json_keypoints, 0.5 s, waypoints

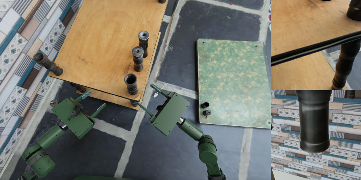R 653 -119 453, 58 81 11, -81 58 1, 85. L 637 99 407, 75 -59 -30, -62 -79 1, 85. Base. Camera 507 -103 1009, 29 5 -96, 5 -100 -4
{"right": {"points": [583.7, -216.3, 440.4, 695.8, -149.6, 452.9, 610.3, -88.7, 453.5]}, "left": {"points": [547.5, 169.8, 443.1, 605.1, 57.9, 407.4, 669.7, 140.2, 406.8]}, "base": [0.0, 0.0, 0.000]}

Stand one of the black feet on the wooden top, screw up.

{"right": {"points": [582.6, -215.4, 440.9, 695.2, -149.3, 453.5, 609.4, -87.7, 453.9]}, "left": {"points": [531.4, 189.0, 433.1, 588.8, 76.7, 397.4, 654.0, 159.8, 396.8]}, "base": [0.0, 0.0, 0.004]}
